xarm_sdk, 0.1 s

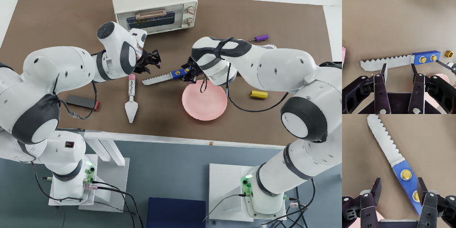R 420 -29 49, 13 60 -79, 99 -14 6, 56. L 415 98 75, 17 -41 -90, 36 -82 44, 45. Camera -223 -1 1111, 38 1 -92, 7 -100 2
right.set_servo_cartesian([419.6, -29.3, 48.9, 175.5, -37.8, 84.7])
right.set_gripper_position(542)
left.set_servo_cartesian([415.5, 98.3, 74.9, 153.7, 0.6, 23.2])
left.set_gripper_position(436)

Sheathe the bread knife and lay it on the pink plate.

right.set_servo_cartesian([431.1, -35.2, 66.9, 172.8, -28.7, 92.1])
right.set_gripper_position(545)
left.set_servo_cartesian([404.1, 115.2, 80.1, 153.3, 7.5, 31.8])
left.set_gripper_position(627)
